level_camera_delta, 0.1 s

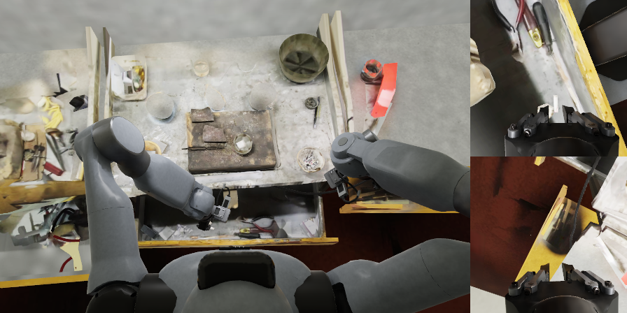R 412 961 286, 52 85 9, -41 16 90, 20. L -87 1313 211, 6 100 -8, -34 -5 -94, 22. Camera 1150, 0 94 34, 100 0 0

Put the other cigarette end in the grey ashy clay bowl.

R500500500500500500499 L499511498500499495494
